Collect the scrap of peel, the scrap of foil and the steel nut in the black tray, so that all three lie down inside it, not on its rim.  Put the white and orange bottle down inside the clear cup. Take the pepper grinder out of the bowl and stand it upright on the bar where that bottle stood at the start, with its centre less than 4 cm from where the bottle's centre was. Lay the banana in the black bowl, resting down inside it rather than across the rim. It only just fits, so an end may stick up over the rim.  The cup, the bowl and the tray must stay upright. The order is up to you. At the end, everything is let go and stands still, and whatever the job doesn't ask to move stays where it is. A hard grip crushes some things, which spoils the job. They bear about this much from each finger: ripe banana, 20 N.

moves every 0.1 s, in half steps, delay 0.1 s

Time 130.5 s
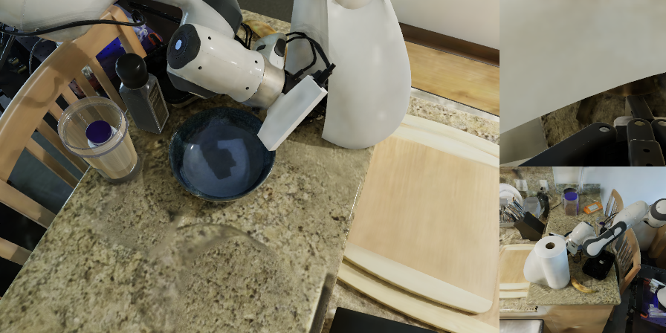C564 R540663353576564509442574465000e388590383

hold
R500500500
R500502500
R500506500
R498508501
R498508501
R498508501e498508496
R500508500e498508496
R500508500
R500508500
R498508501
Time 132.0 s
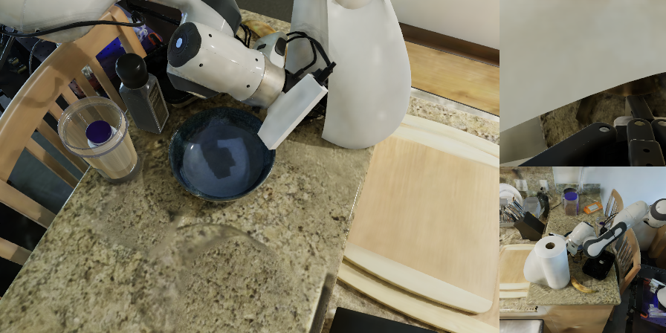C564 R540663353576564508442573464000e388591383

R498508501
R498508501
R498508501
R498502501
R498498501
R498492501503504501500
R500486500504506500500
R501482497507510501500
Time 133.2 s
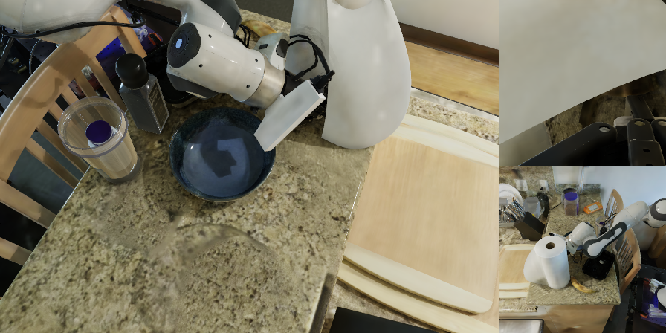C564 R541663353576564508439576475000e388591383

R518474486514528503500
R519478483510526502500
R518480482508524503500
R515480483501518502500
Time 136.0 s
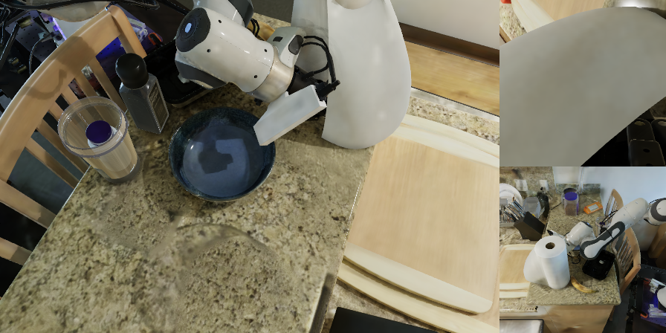C564 R544660351576565501435576494000e395584387

hold
hold
hold
hold
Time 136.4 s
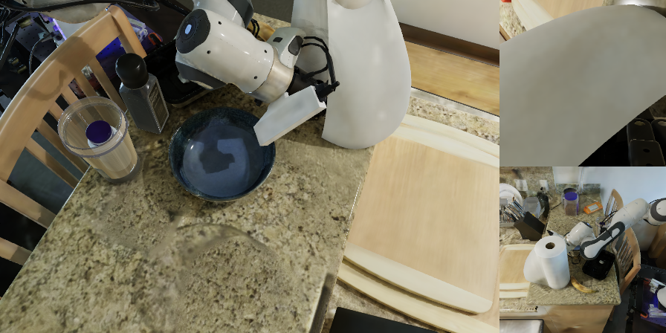C564 R544660351576564502436576494000e394584387

hold
R501504497
R501508497
R501512497
R501516497
R500518496
R500518494
R501516493
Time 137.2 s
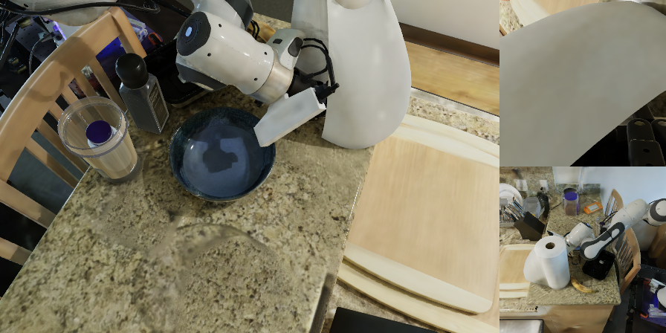C564 R544662352576564502436576495000e394585387

R501512491
R501508491
R500508489
R500506489
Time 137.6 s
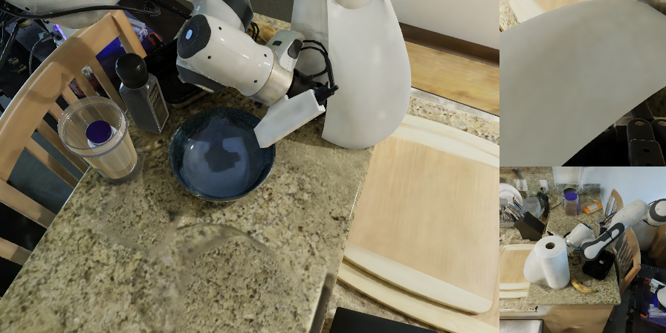C564 R544663352577564503436577495000e394586386

R500506489
R501506491
R502504495
R505502496
R506502500
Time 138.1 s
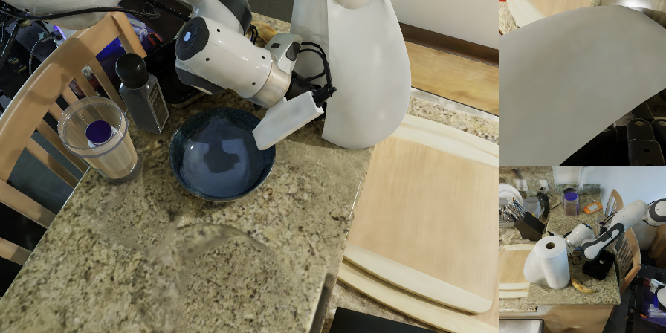C564 R543663351577564502436577494000e394586386

R504502500
hold
hold
hold
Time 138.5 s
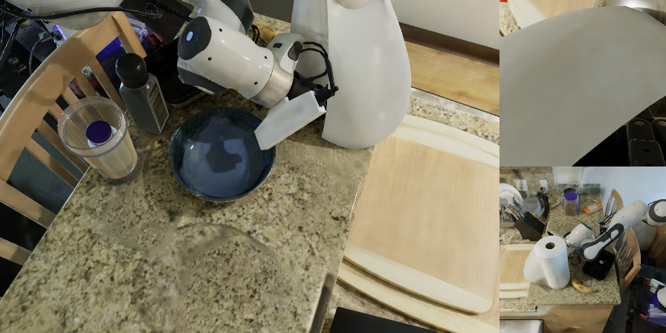C564 R544663351577564502436577493000e395586386

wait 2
R489502500
R481500501
R475500502
R467500503
R459500506
R454500510
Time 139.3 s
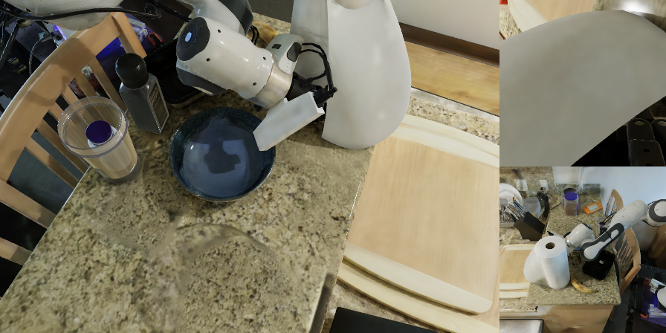C564 R544663350577564501436577494000e395586386

R453500513
R452500515
R457500518
R458500519
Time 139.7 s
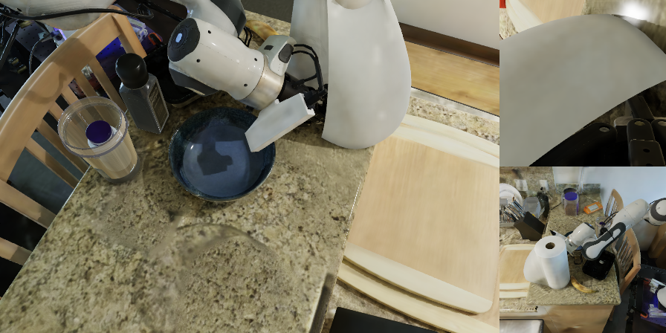C564 R540663349577564500436577494000e392585386

R459500521
R461500521
R467500520
R471500519
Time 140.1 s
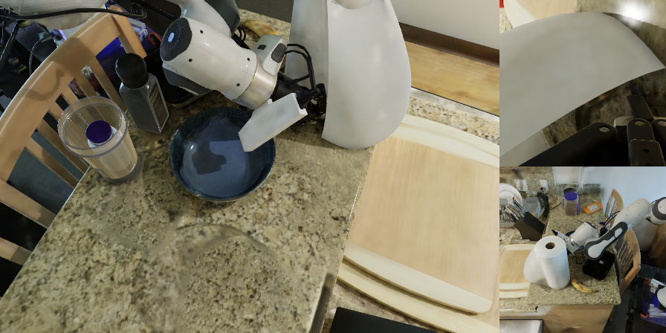C564 R537663349577564500436577494000e390585386

R475500519
R477500518
R479500517
R479500517
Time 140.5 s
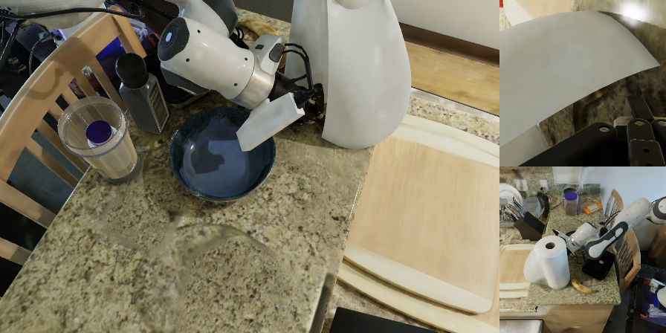C564 R537663350577564500436577494000e389584386

R481500517
R486500512
R492500508
R500500504
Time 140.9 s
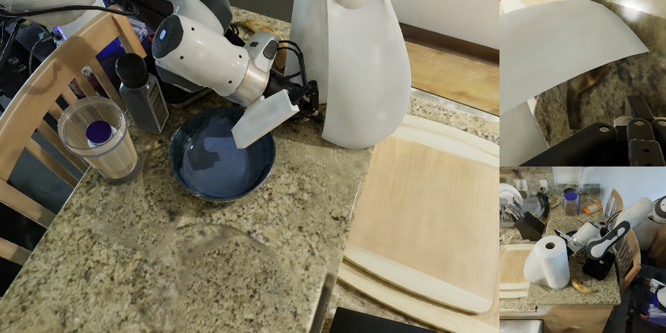C564 R534663351577564501436577494000e387583387

hold
R504500500
R504500498
R504500498
R504500498
R504500498
R504500498
R504500498
R504500498
R506490498
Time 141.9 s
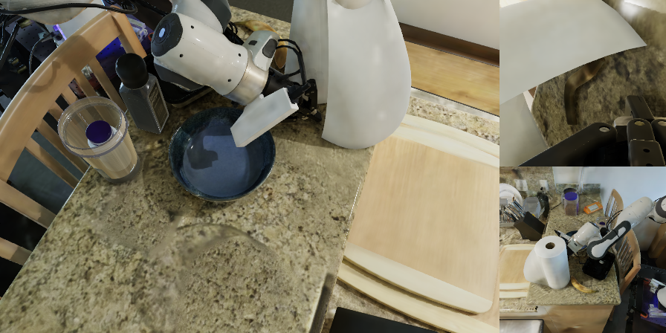C564 R534663352576565502436576493000e386583387

R506482498
R509474496497504499500
R512468493495506498500
R519466488493508494500
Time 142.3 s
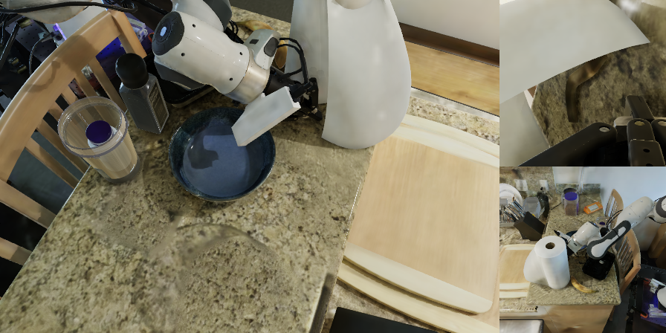C564 R534663353576565502435576493000e387582387

R526468485492510492500
R531474481494512492500
R534482477496512491500
R536486477498512490500
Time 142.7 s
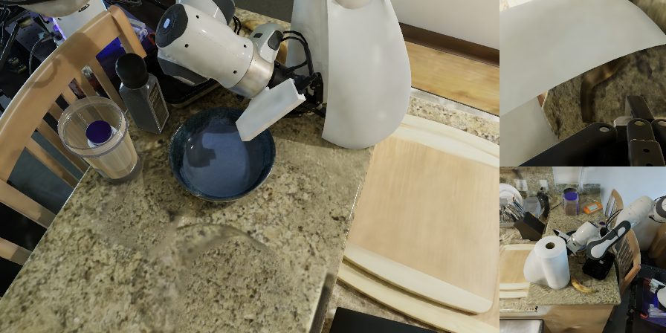C564 R536660353577564500436576491000e389581388

R538488476498512490500
R536490477499512492500
R532492478501510493500
R530492479501510493500
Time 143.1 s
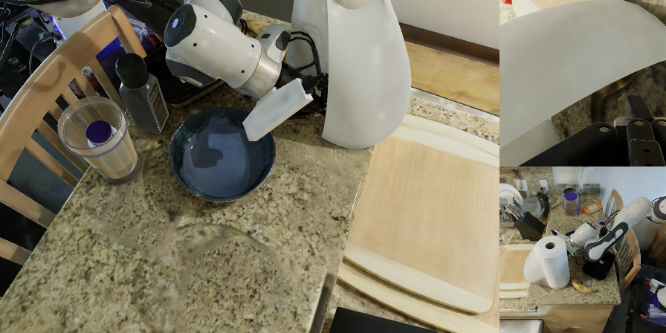C564 R540660352577563498437577491000e392581388

R528492480501508493500
R527494480501508493500
R527496482503508492500
R529500481503508492500
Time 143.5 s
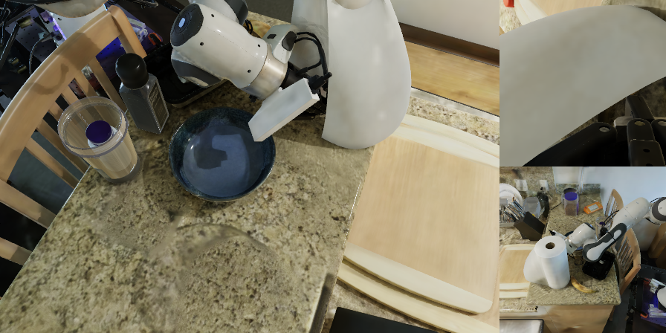C564 R542660351577563497437577490000e395582389

R529502481503508492500
R525500483503508492500
R522498485504508494500
R517496484504508494500
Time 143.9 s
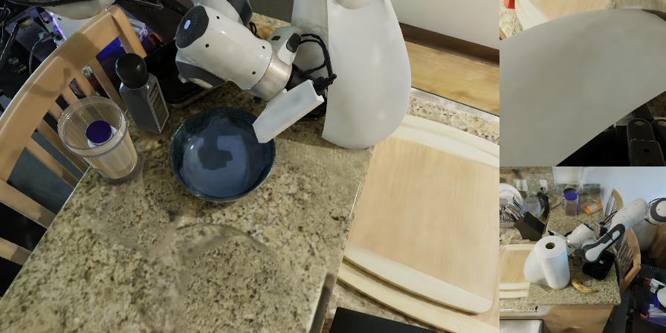C564 R544661351577563497437577490000e396583389

R515496485504508494500
R514496486504508494500
R512496486504508494500
R512496488504506494500
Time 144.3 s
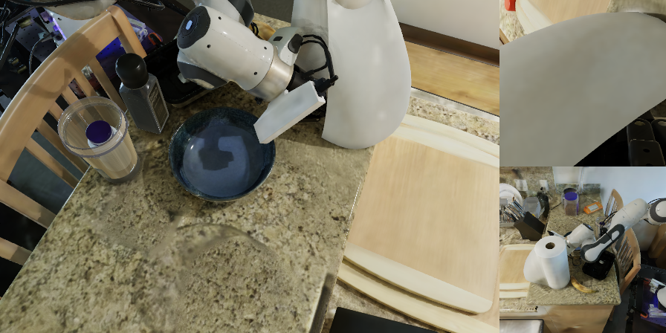C564 R545661350577563496437577491000e397583389

R510496492502504495500
R507498495
hold
hold
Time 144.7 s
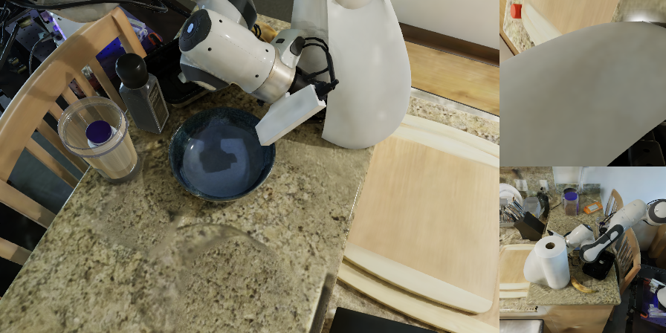C564 R546660349579562496438578494000e398584388

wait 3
R498502501
R498506501
R498510501
R498512501
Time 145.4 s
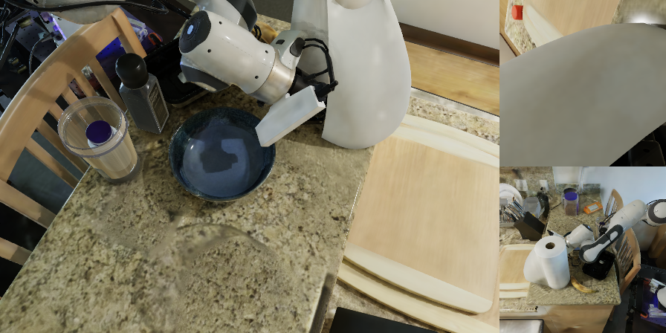C564 R546661349579561495439579494000e398584388

R499514503
R501514502
R501510502
R501508502
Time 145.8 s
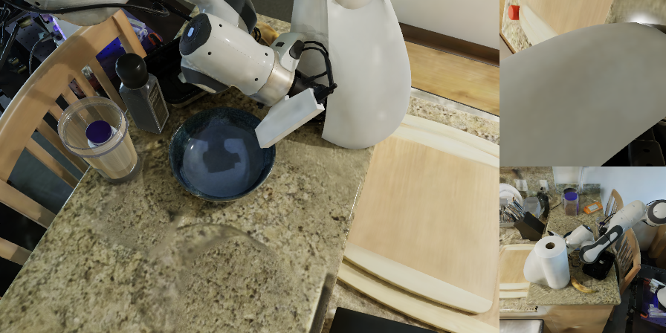C564 R546662349579561495439579494000e398585388

R498508501
R499508503
R498508501
R498508501
R498508501
R499508503
R499508503
R499506503
R499506503
R499506503
R499506503
R493506503
R486506504
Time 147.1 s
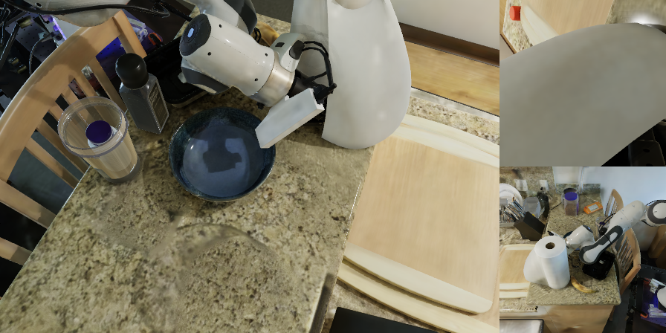C564 R546662349579561495439579494000e398585388

R482506503
R476506504
R469506504
R463506505
R458506504
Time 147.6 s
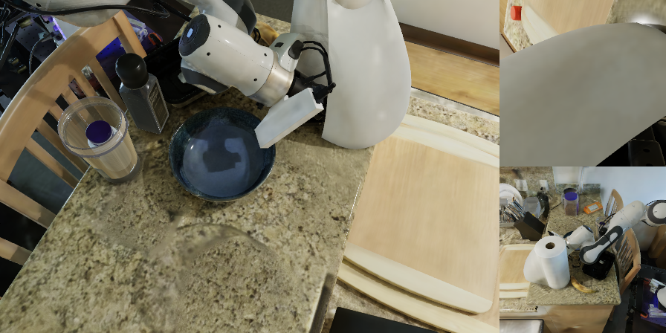C564 R546662349580560495439579493000e398585388

R455506506
R453506507
R451506507
R452504509
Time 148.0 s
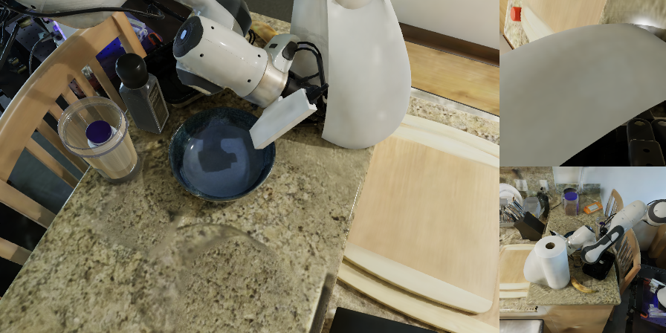C564 R543663348580560495440580493000e396585387

R456498508
R463498509
R467498509
R472498510
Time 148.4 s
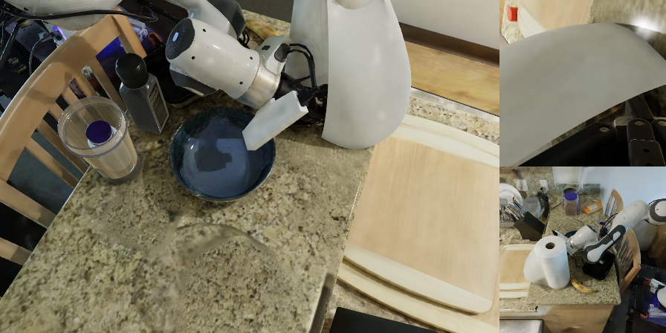C564 R541663348580560495440580494000e394585387

R473498509
R474498511
R476498510
R482498508
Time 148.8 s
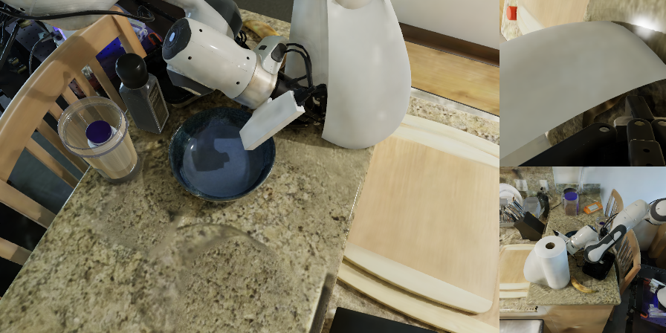C564 R539663349580560495440580494000e393584387

R488498507
R492498506
R495498504
R497498503
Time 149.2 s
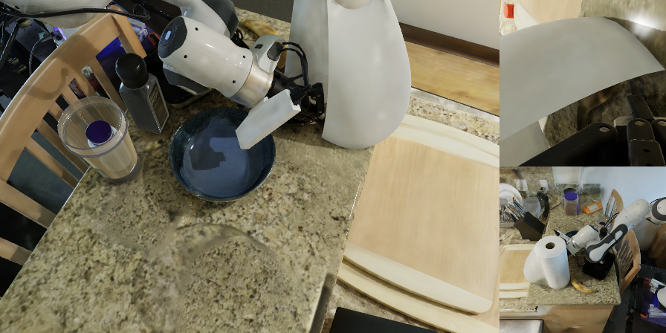C564 R538663349580560495439579494000e391584387

R497498503
hold
hold
hold
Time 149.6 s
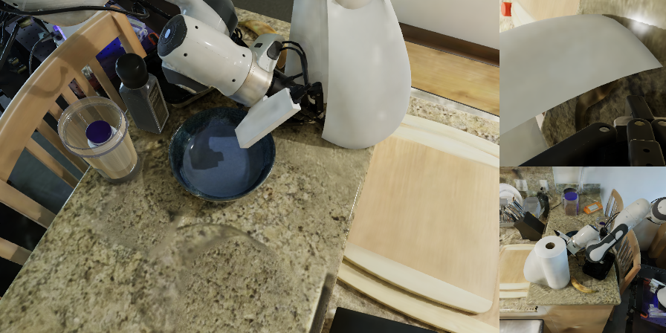C564 R537663349579561495439579493000e391583387

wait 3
R504488498499502498500
R504480498497500499500
R509474496490498498500
R515468494482496494500
R523468488476496495500
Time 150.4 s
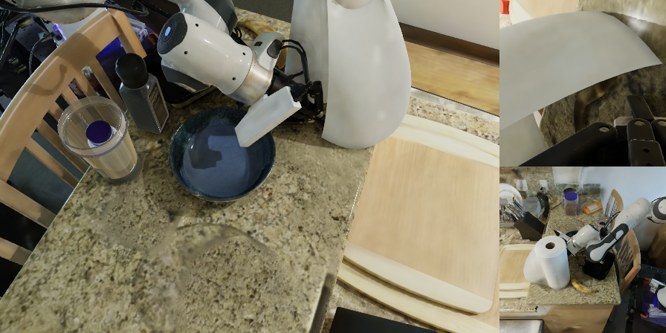C564 R537663350578562495438578492000e391582388

R530470483473496492500
R537474480475498491500
R542478476477500492500
R545480473482500492500
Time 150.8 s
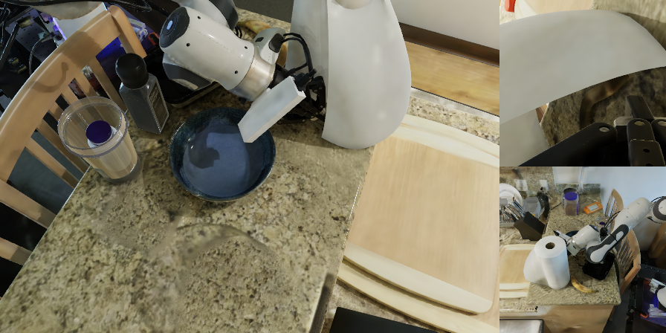C564 R538662350579561493439577484000e393581389

R547480467484502492500
R545478468485502491500
R542480470488502492500
R541482472490502491500
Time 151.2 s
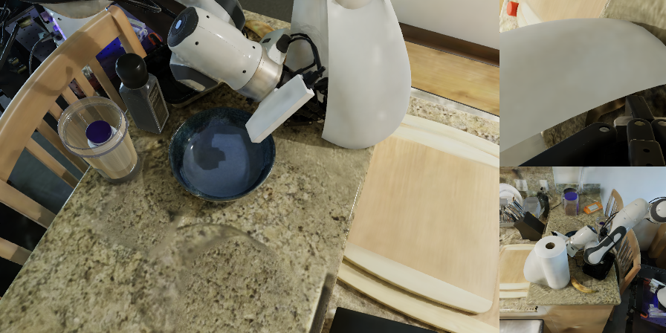C564 R541662349579561491439576481000e397581390

R539484473492502490500
R539488473492502492500
R539490475494500492500
R541492474494500492500
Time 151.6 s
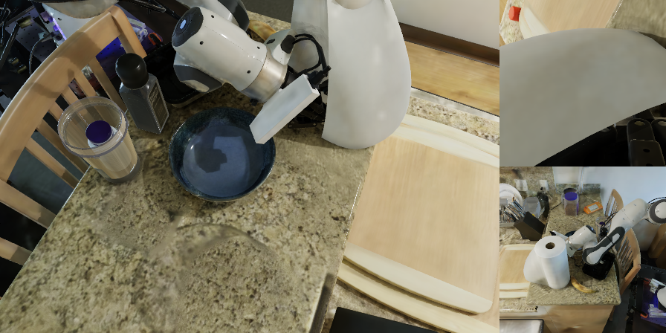C564 R543661347579561489439576480000e399581390

R542494476494500492500
R538496478495500493500
R535496481495500493500
R532496483495500493500
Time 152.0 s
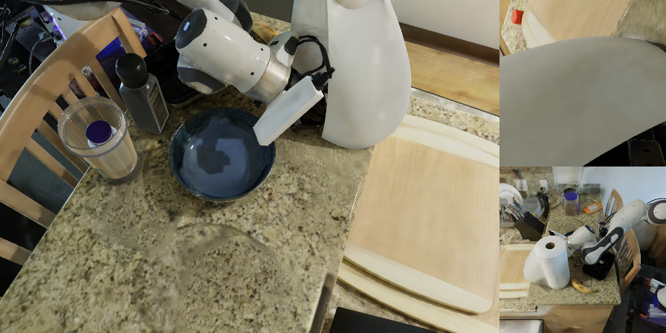C564 R545661346579560489439576479000e400582390

R530494483495500493500
R528494484497500493500
R528494484497500493500
R524496486497500493500
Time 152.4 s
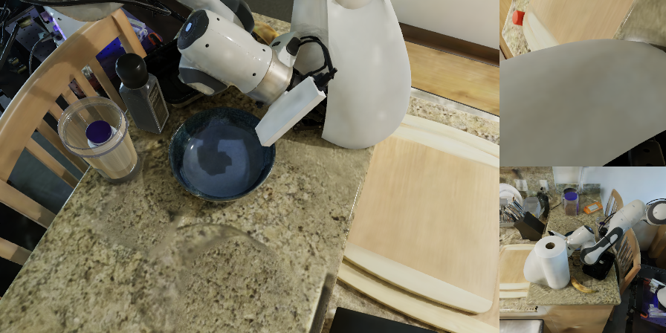C564 R546661346579560489439577479000e400583390

R519498488498500494500
R510498492
R505496496
R499494498
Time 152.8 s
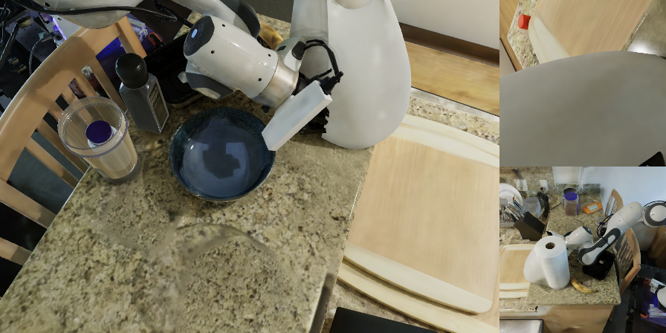C564 R549661344581558489441578478000e402586389

R498494501
R496496502
R495498504
R495498504
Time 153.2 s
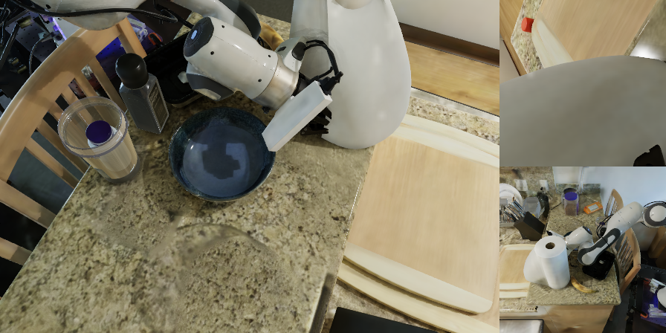C564 R549660343581557488442578478000e402586388

R495498504
R495500504
R495500504
R495500504
R495504504
R494506502
R496508502
R496510500
R497512499
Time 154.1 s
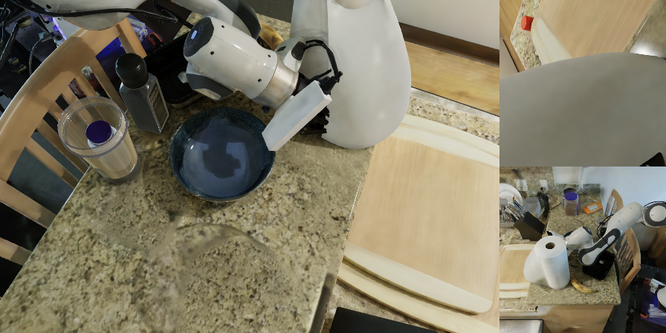C564 R549661344581557488442578478000e402586388

R497514499
R500512500
R502510499
R502510499
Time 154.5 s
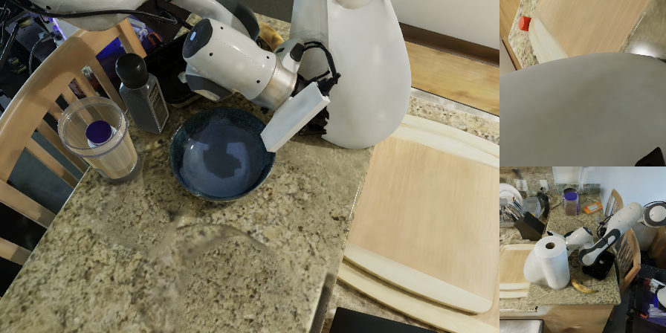C564 R548662344581557488441578478000e402586388

R502510499
R502510499
R502510499
R502508499
R503508501
R503508501
R501508502
R501508502
R501508502
R501508502
R497508503
